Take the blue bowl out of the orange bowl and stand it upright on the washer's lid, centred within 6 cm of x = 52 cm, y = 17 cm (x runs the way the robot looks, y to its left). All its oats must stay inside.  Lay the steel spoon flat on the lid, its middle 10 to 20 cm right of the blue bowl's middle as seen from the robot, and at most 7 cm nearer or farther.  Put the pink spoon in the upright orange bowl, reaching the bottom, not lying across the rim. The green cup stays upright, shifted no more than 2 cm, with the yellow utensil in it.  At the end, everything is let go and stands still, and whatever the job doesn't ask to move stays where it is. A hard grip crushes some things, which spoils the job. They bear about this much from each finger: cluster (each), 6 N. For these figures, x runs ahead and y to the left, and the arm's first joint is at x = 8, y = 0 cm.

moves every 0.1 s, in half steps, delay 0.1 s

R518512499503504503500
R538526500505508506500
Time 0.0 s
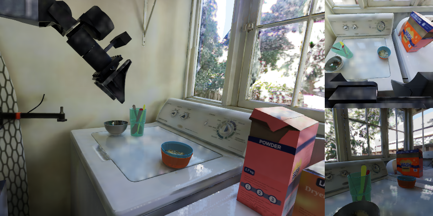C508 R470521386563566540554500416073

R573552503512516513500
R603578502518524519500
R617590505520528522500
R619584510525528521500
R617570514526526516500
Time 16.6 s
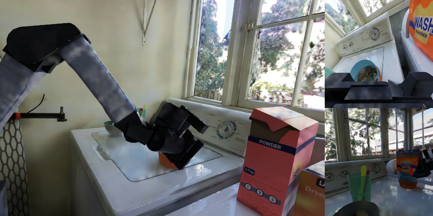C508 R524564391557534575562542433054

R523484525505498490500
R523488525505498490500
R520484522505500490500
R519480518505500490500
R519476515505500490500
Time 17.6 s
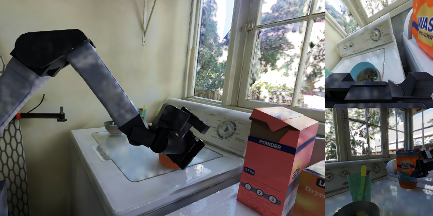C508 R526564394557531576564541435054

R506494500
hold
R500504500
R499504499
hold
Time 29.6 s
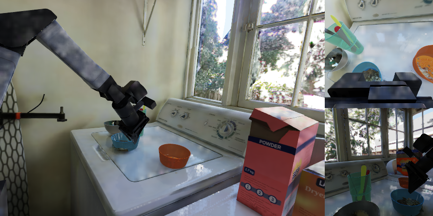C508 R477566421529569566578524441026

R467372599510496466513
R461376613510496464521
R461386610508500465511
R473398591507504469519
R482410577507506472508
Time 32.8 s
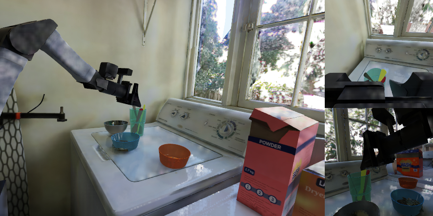C508 R472535465565521573575501434064

R518498508519510494500
R514504506514506495500
R508510503510504499500
R507512502507502499500
R507512502507502499500
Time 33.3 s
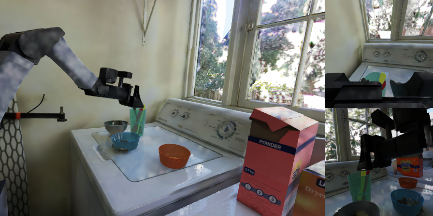C508 R475535467569513571572503430066

R507514502507502499500
R508518503
R507516502
R504508499
R503500497
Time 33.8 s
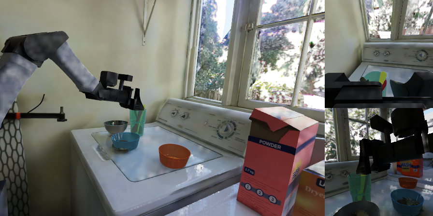C508 R476538468569513571571504430066

R504496496
R503496497
R503498497
R503500494
R502504496
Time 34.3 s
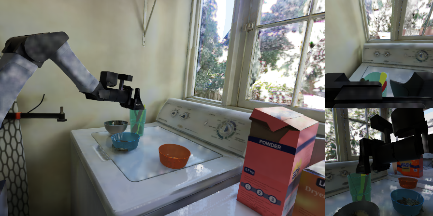C508 R476537469569511571571505430066

R500508494
R499508496
R500506497
hold
hold
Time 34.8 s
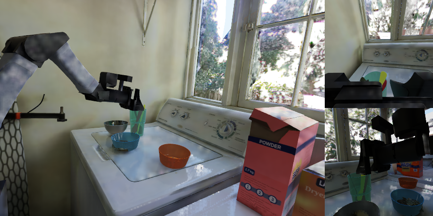C508 R476538468569511571571505430066

hold
R500500500499500501460
R500500500499500501460
R500500500499500501463
R500500500499500501484
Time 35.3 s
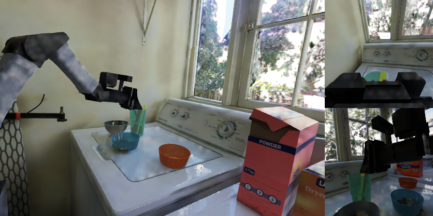C508 R476538468569511571571505430021

R500500500500500500505
hold
hold
hold
hold
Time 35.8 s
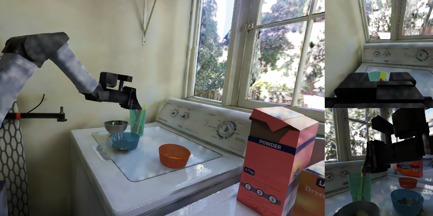C508 R476538468569511571571506430016

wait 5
R499504499497498500500
R499508499496500501500
R499508499
R497510497494498503500
R499506499496500501484
R497504500497498500484
R499500501497498500494
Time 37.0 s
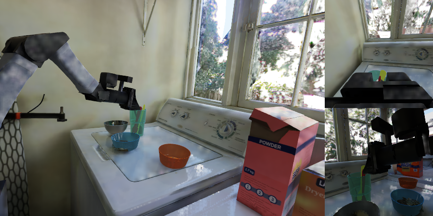C508 R475539468569512571571505430006

R500502500497498500494
R500502500497498500494
R499484501
R499466501
R500442500
R500420497500498500495
R505388487511492500495
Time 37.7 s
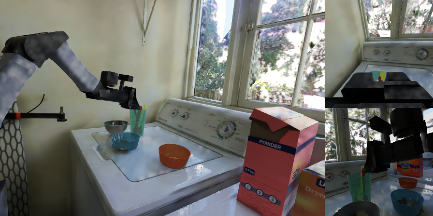C508 R476538468569515571571505430005

R509358481523484501495
R518334472537478501496
R522322468544474503496
R514330474544470503496
R504344480542468504496
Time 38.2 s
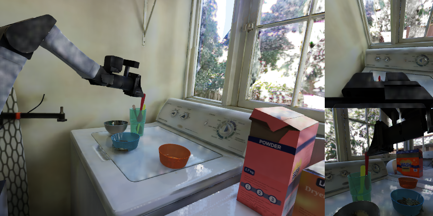C508 R480519463563509577576514436005

R493372490534470504496
R490394493528474504496
R486418497521480502496
R483434497516486499496
R483442497514490498496
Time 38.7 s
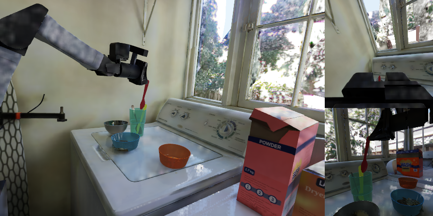C508 R483506461553500585582526449005

R487442495513494496496
R490442493512496495496
R493442493512498495496
R493442493510498493496
R496444493510498493496
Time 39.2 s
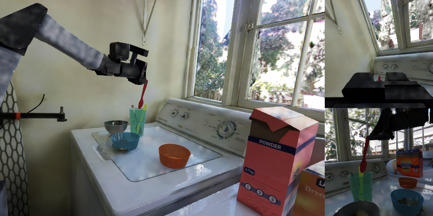C508 R481505461550499586583528452005

R497456494509498495496
R499478496506500497496
hold
R503510503
R503512503
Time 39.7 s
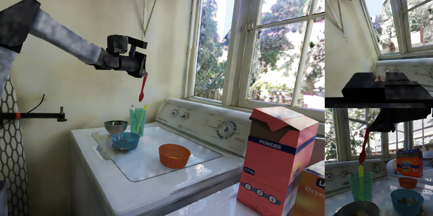C508 R481497460550493587584528454005

R503512503
R503512503
R503512503
R503514503
R503516503
R503516503
R501516504
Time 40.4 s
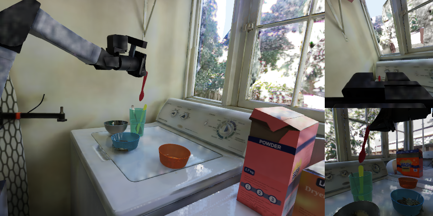C508 R481496460550492586584528454005

R500516503
R500518503
R500516503
R500512503
R500506503
R500502500
hold
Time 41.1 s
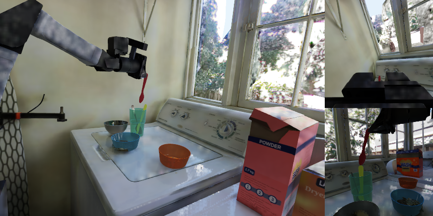C508 R481498461550494587584528454005

hold
R505492476503502503496
R512484451503504506496
R523468407507508513496
R529436369514510515496
R536426351519512515496
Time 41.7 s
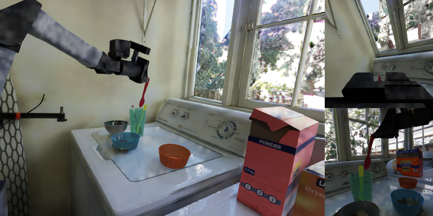C508 R485503454553499585580533450005

R539436351522510515496
R547486374519506520496
R555532394516504523496
R560560409515504525496
R562564414518502522496
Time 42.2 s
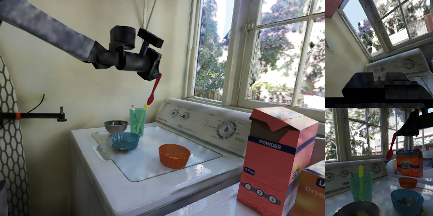C508 R499500424564497577569547445005

R568562417519504520496
R569562416519504520496
R569560416519504518496
R568556417519504515496
R568558417519504515496
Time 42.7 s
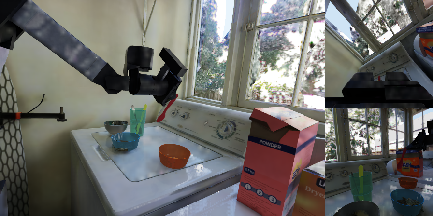C508 R514516407569502572556562445004

R567560416518504516496
R566558419518506516496
R568552420518506513496
R557542441517506509496
R545538458515504505496
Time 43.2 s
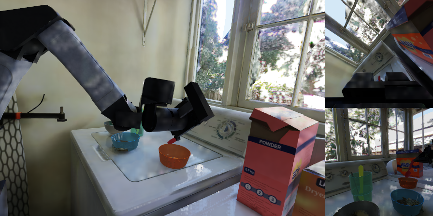C508 R529538386575509565537576447004

R522540485514504503496
R510546502513504502496
R501542510511502500496
R497542511508504500496
R497538514504502499496
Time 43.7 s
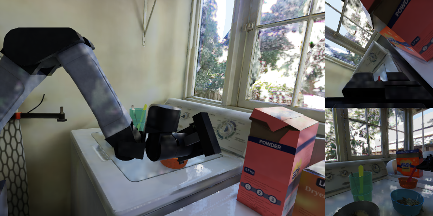C508 R532552382577510563529583452004

R500532514
R502516511503502494496
R503510506503502494496
R501508504
R501506504
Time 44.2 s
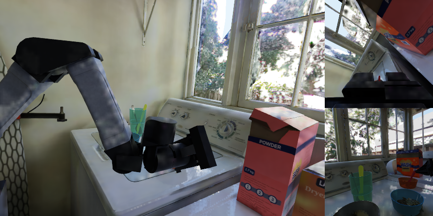C508 R532557383577508563529584454004

R501506504
R501506504
R501506504
R501506504
R501506504
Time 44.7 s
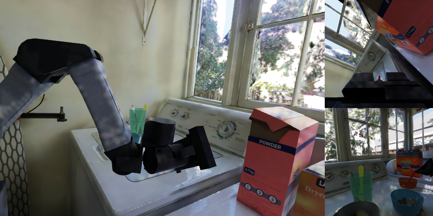C508 R532557383577507563530584454004

R500506503
R499506501
R499504501
R499504501
R499504501
hold
R499502501497500500522
R499502501497500500522
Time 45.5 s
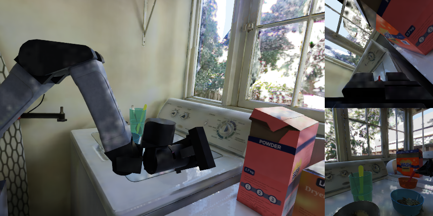C508 R532558384578507563530584454005

R499502501499500501520
hold
R503498494
R503498494
R502496496
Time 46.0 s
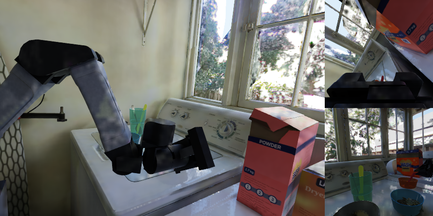C508 R531558384577508563530583453027

R503494497
R503494497
R503494497
R501484480
R497476462
R472464482492496494500
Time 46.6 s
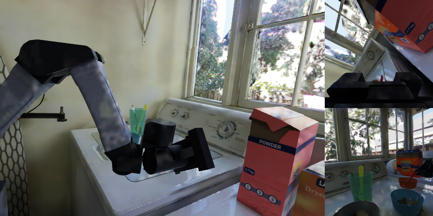C508 R531559384577509563528584453027

R447450505483494491500
R422434560471486483509
R412424596464482479509
R407432617460482477512
R406450610457484480500
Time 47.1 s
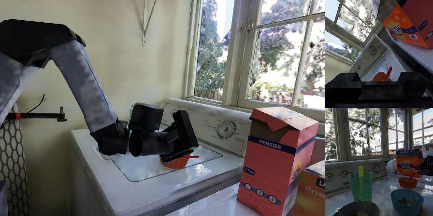C508 R519552390574515566534576444037

R410468597454490486509
R414476586452494487506
R414476586452496487509
R412478585452494487505
R414478583452496487510
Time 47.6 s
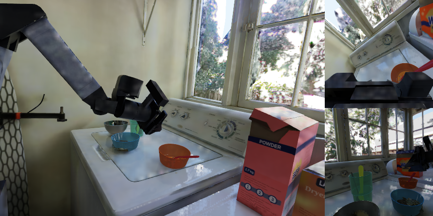C508 R498544415567525570550555433049

R421470582451496486506
R425454584454496483510
R425444584455496481505
R425444581457496480509
R424450579455498481505
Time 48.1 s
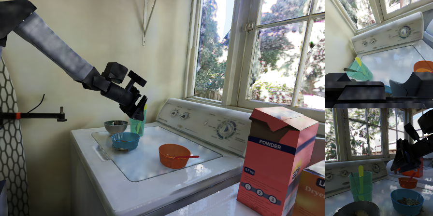C508 R478540438562539568561530427062

R431466570455498484509
R440486562455500487505
R456508538458502493506
R468514522465504495500
R484510507475504496500
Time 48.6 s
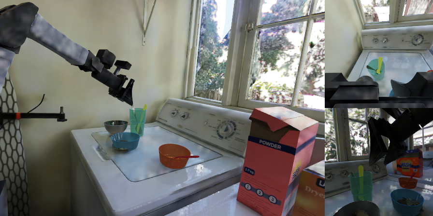C508 R462532456562547563568508427072

R493502501483504497500
R501496499492502497500
R504492502
R506492503
R504490504
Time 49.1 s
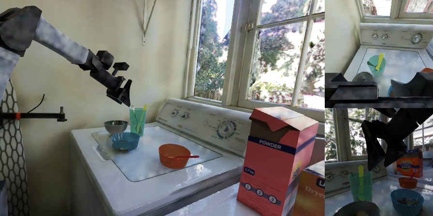C508 R460534455563552557567500426072

R505488506
R505488506
R504488507
R503492506
R503496503
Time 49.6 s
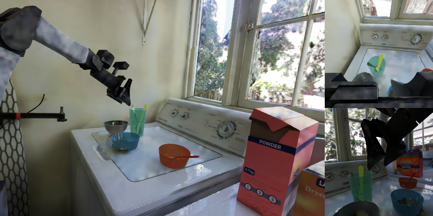C508 R461533456563552558567500426072

hold
hold
hold
hold
hold
R501496518503504486491
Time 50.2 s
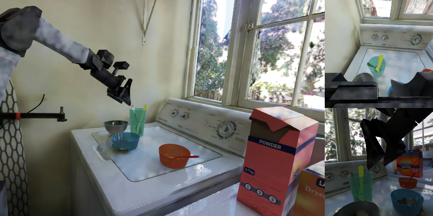C508 R461533456563552558567500426072

R500494535508506473491
R500492552514508462484
R498492559517508457500
R502494555517510454482
R511492550517514454500
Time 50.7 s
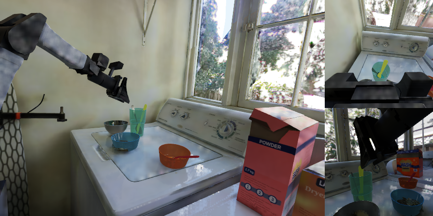C508 R460532464572537559565492425048

R515488549519514453482
R514484547520514451500
R514492539518512458489
R516498529517510468500
R515494513513506479500
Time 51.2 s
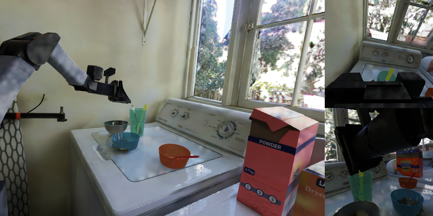C508 R462533475582512556557481420029

R515492505510504488500
R514490503510502493500
R511500503509502495500
R508508503506500497500
R511512503
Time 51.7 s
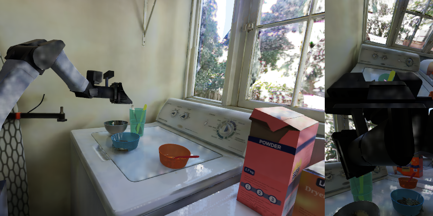C508 R463534477583504555555480419027

R513510502
R514510503
R515512505
R513508505
R508500503
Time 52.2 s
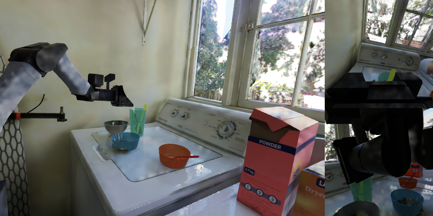C508 R465537477584504554554480418027

R506492503
R504490504
R504490504
R504492504
R504494502
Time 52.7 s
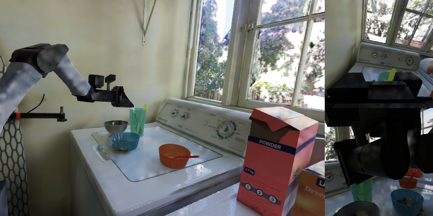C508 R465538478584504554554480418027

R503496500
R501500501
hold
R497504500
R497504500
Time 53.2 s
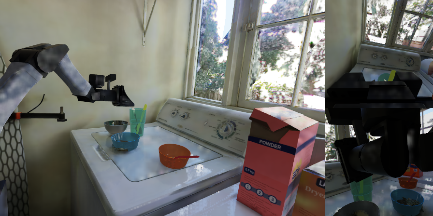C508 R466537478584502555554482418027

R499504499
R499504499
R499504499
R499504499
R499504499
R499504499
R499504499
R499504499
R499504499
R499504499
R499504499
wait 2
R499504499497500500473
R499504499497500500473
R500502500499502501485
hold
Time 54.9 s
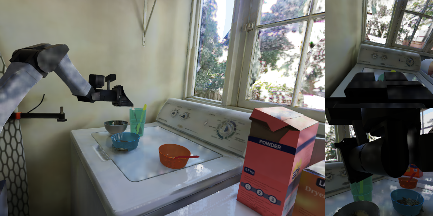C508 R466537478584502555554482418001

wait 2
R499484499
R500466497
R499442493
R498418489503502500499
R492382474514506498499
R491346464528512495499
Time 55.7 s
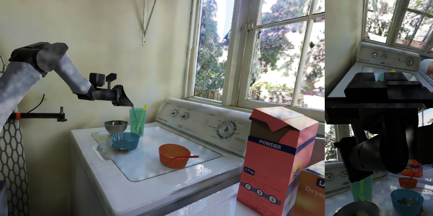C508 R466536477584506555555478419001

R490316452543518493499
R485304446550522495499
R481318444551522496499
R482336446550520495499
R486364453545518496499
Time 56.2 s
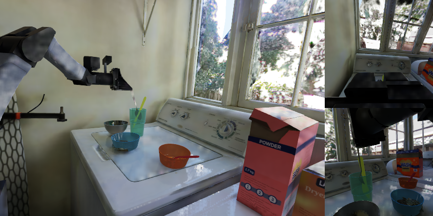C508 R464514470589496546546490412001

R490380460540514496499
R491400467533510497499
R492410474530506497499
R492418480527504497499
R492420483527502497499
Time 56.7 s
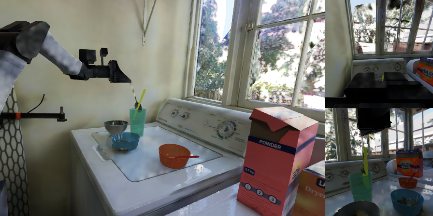C508 R464506466592492539539497408001

R491422484526502498499
R492422486524500497499
R491422487524500497499
R492426488524500497499
R495444491520500498499
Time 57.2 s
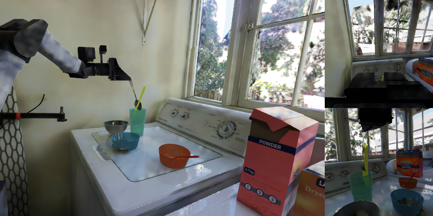C508 R463501465592489538538501408001

R499474496510500499499
hold
R503522506493500501499
R503524506493500501499
R503524506493500501499
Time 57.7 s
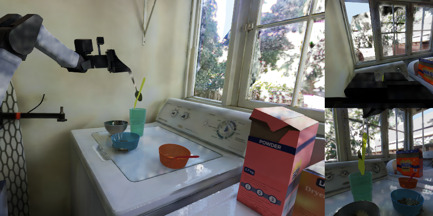C508 R462493463592484536538510408001

R503524506493500501499
R503524506493500501499
R503524506493500501499
R501522504493500501499
R501522504493500501499
R501518504
R501512501
R500508500
hold
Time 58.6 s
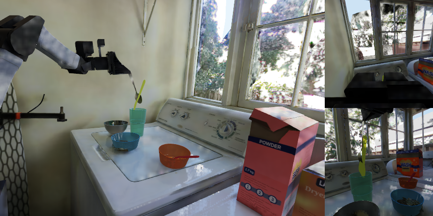C508 R462495464592486537538508408001

hold
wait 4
R500496500
R501512501
R504528504
R507544507
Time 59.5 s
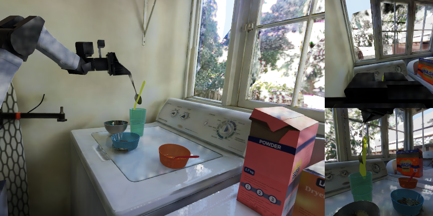C508 R462497464592487537538507408001

R508554512
R507556513
R504552513507500499499
R504544510509500497499
R504540507511500498499
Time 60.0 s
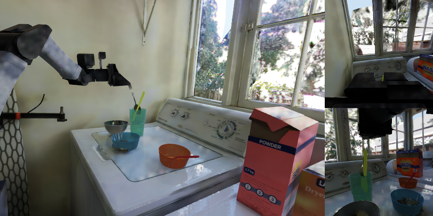C508 R463510466592489537538503408001

R503540506511500498499
R503542506511500498499
R503540506511500498499
R504536504510500499499
R503520503510498499499
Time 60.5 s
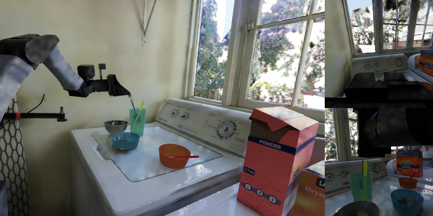C508 R463520467592488537538504408001

R503506503511500498499
R503492503511500498499
R503490503511500498499
R503490503509500497499
R503490503507500499499
